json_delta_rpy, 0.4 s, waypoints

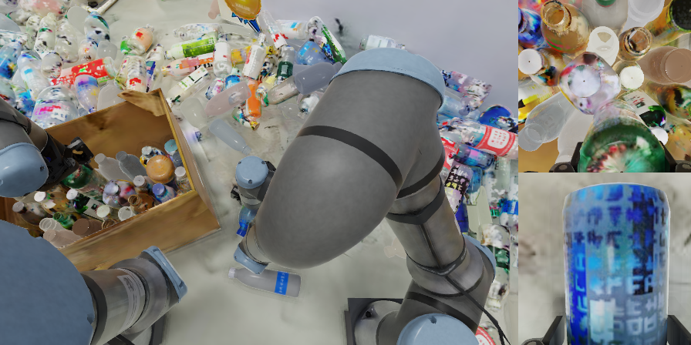R 345 5 25, -1 0 -100, -44 -90 1, 87. L 355 439 280, 0 0 -100, -69 73 0, 64. Camera 87 -17 961, 38 1 -93, 1 -100 0

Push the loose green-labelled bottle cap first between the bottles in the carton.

{"right": {"position": {"x": 0.1, "y": -0.1, "z": 0.3}, "grip": 1.00}, "left": {"position": {"x": -1.5, "y": -0.1, "z": -23.7}, "rotation": {"roll": -0.1, "pitch": 0.0, "yaw": 0.0}, "grip": 0.27}}
